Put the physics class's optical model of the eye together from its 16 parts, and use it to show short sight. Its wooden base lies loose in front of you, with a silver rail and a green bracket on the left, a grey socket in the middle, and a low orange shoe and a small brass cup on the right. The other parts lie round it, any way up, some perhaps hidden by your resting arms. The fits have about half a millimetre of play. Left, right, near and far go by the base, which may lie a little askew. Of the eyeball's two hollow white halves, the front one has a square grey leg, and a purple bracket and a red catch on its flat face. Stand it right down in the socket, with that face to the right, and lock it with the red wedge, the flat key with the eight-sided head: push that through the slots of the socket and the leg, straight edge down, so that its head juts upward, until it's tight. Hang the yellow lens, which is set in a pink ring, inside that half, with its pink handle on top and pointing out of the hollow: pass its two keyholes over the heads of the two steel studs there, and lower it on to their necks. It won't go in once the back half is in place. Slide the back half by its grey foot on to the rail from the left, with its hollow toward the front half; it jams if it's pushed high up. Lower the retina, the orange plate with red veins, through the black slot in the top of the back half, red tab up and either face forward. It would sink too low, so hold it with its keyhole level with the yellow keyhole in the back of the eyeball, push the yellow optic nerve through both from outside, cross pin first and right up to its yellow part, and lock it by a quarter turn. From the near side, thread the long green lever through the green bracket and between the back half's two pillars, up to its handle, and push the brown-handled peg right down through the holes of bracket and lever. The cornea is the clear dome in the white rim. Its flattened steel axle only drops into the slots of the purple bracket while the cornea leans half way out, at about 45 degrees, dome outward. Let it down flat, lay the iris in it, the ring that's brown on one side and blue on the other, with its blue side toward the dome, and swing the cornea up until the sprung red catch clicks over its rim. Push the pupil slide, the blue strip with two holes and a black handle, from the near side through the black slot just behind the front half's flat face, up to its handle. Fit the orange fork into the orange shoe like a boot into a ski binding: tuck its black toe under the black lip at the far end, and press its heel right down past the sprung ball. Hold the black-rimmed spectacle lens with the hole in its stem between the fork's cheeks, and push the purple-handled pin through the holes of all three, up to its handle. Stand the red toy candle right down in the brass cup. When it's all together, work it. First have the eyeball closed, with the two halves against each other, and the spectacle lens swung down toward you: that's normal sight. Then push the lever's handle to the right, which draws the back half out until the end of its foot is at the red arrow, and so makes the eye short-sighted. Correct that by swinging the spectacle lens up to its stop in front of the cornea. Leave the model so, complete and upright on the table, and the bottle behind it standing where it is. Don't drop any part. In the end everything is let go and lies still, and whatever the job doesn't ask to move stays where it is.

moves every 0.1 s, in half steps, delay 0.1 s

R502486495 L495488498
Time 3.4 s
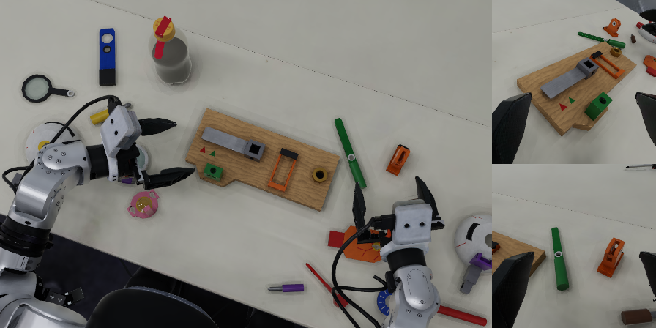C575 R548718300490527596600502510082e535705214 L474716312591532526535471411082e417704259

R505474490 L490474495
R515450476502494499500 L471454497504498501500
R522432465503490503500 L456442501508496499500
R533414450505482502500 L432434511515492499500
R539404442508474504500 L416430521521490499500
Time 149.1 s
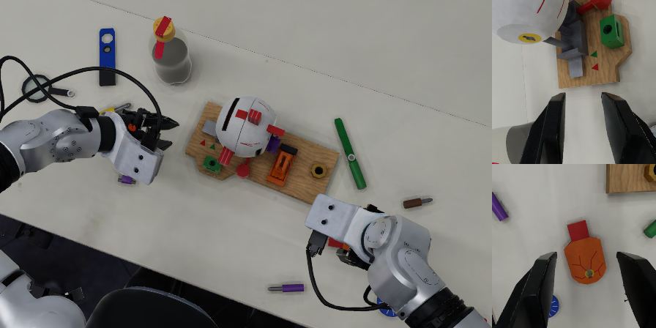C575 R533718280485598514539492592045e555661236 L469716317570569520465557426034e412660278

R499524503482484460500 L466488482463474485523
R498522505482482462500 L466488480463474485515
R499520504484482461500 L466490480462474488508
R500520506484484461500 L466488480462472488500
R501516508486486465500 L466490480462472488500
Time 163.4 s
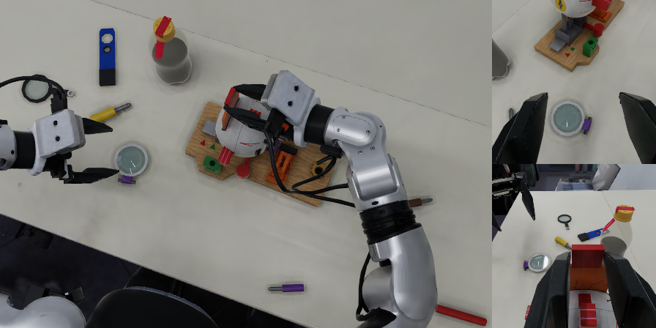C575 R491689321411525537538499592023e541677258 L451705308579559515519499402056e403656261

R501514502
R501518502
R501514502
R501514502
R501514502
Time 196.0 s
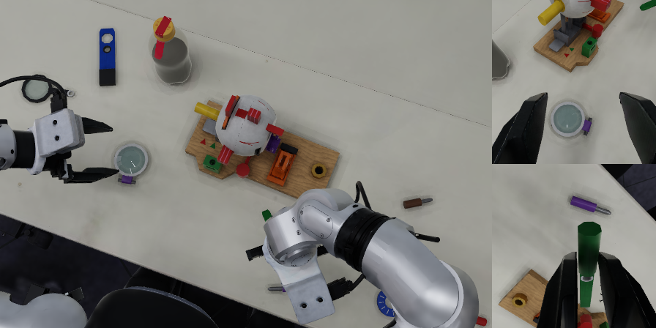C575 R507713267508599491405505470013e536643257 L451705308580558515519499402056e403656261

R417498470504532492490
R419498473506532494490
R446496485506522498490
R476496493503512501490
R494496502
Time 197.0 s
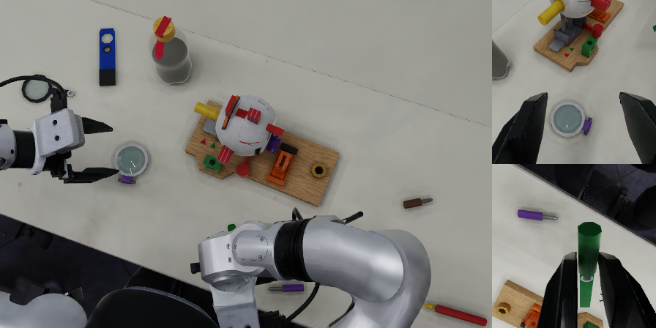C575 R495713263510599491402508484013e528641262 L451705308580558515519499402056e403656261

hold
hold
R490504508504508501490
R479510518508516499490
R466516529515528499490
R458520538519536500490
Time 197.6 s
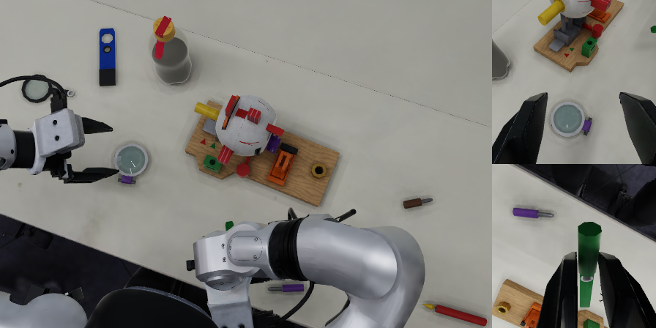C575 R492714265510599494401510491013e525641263 L451705308580558515519499402056e403656261

R454522544522540501490
R453522546522540503490
R453522548522540503490
R455520548522540503490
R453520548522542503490
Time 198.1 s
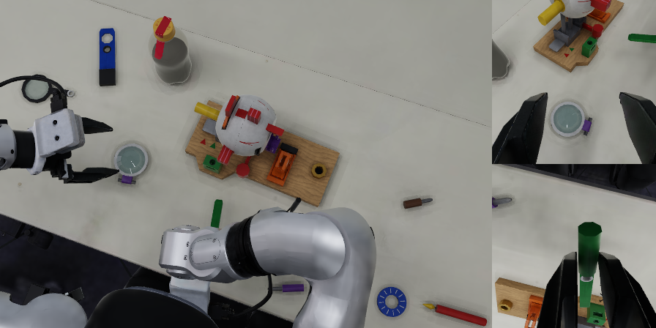C575 R482719273511599506402509519013e514646268 L451705308580558515519499402056e403656261

R453520548522542503490
R455518548520540503490
R462514543520536503490
R470510536516528503490
R476510529513522502490
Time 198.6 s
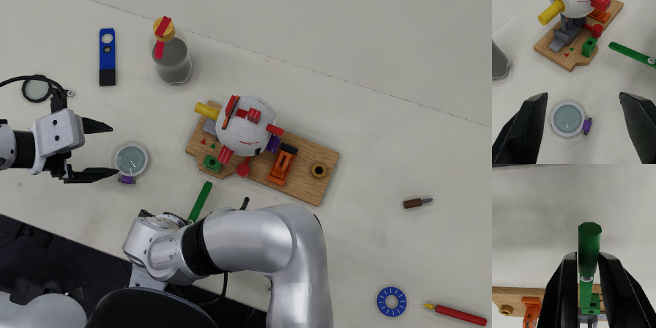C575 R473724281513598516410504544013e504652269 L451705308580558515519499402056e403656261

R481510526511518502490
R484510521509514501490
R488510519507512502490
R491508516507510502490
R498510513504506501490
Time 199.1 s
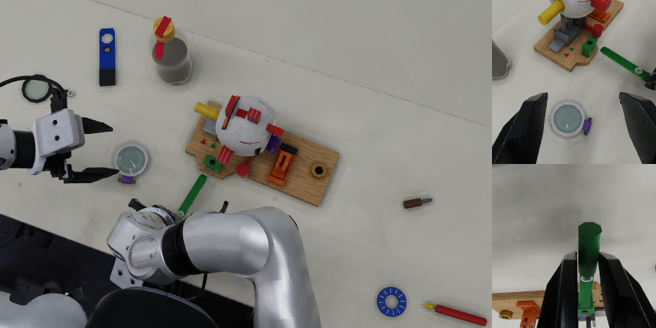C575 R469726285513597520415501553013e499655269 L451705308580558515519499402056e403656261

R501514510
R501516510504502499490
R500512506
R501506508
R503502508
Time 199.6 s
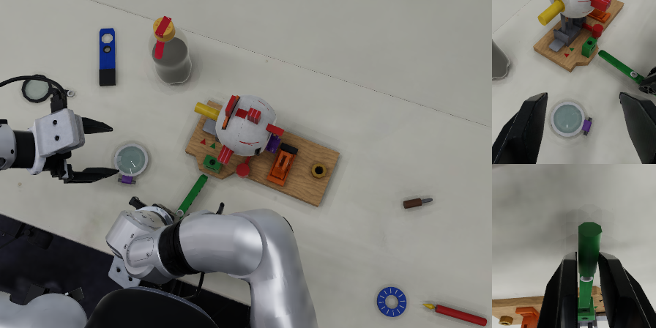C575 R469728285514597520417501555013e498657269 L451705308580558515519499402056e403656261

R502500506
R501500504
R501500504
R501500504
hold
hold
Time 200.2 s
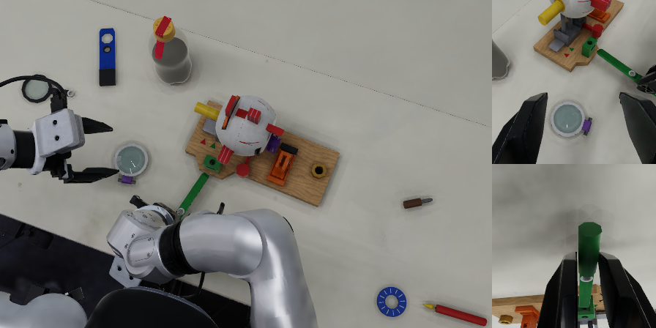C575 R470728286514597521416500555013e498657269 L451705308580558515519499402056e403656261

hold
R502500506
R505500509
R505500509499498498490
R505500509
R503500508
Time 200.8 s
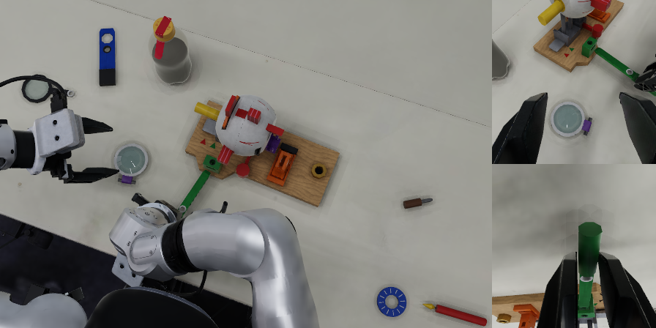C575 R470728287514597521416500554013e499657269 L451705308580558515519499402056e403656261

R502500506
R503500508
R505500509
R507498513
R509498514
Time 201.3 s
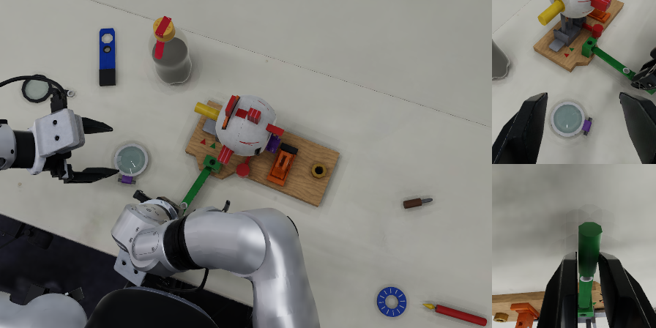C575 R471729289514597521416501554013e499658270 L451705308580558515519499402056e403656261

R505500509
R503498508
R502498506
R501498504
R501498504
